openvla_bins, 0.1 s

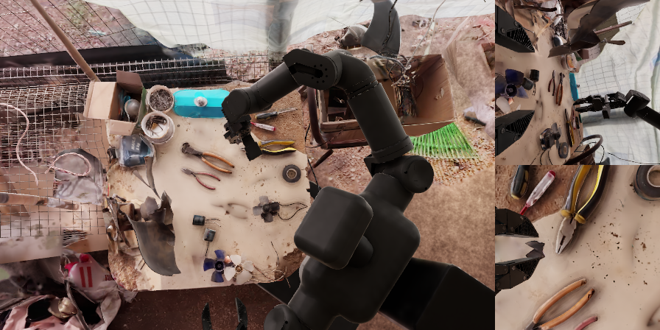R -36 -97 1396, 1 16 99, -88 47 -6, 32. L -78 405 1170, -18 -91 37, 97 -9 23, 86. Camera 1418, 0 -17 -99

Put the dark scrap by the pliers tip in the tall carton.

128 128 127 128 128 128 29 128 128 128 128 128 128 203
